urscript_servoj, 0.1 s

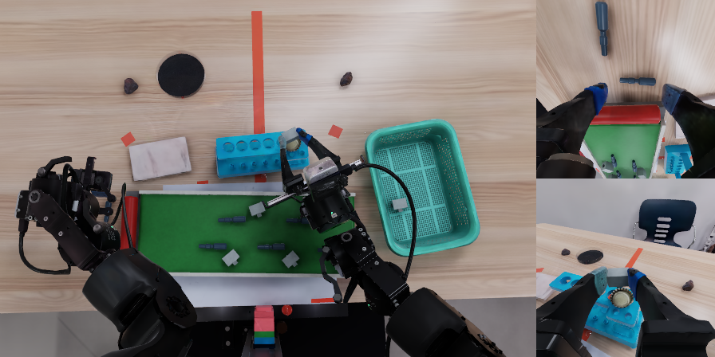R joints 10 21 -52 63 31 -11 33, 344 -49 120, 92 40 -7, 40 -92 0, 23. L joints -23 7 -50 70 14 40 77, 242 272 36, 0 1 -100, 99 -12 0, 62. Camera 159 3 856, 16 -2 -99, -3 -100 1
servoj([0.1689, 0.3684, -0.9000, 1.0926, 0.5389, -0.1949, 0.5674]) # right
rq_move(191) # right
servoj([-0.4050, 0.1233, -0.8678, 1.2296, 0.2474, 0.7034, 1.3403]) # left
rq_move(84) # left

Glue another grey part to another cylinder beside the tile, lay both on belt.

rq_move(220) # right
servoj([-0.4101, 0.1244, -0.8688, 1.2227, 0.2424, 0.6972, 1.3396]) # left
rq_move(82) # left
